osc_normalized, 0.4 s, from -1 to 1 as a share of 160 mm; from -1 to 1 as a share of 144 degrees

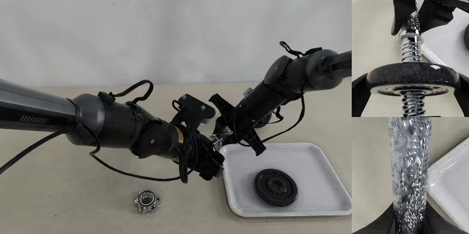R 412 -118 55, 17 43 -88, -68 -60 -43, 22. L 343 -60 82, 43 -46 -78, -72 -70 1, 94. Camera 7 -10 487, 75 0 -66, -2 -100 -2

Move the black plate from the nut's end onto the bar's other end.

[-0.007, 0.009, -0.002, 0.000, 0.000, 0.000, 1.00, -0.218, 0.224, 0.064, -0.009, -0.007, 0.000, -0.51]
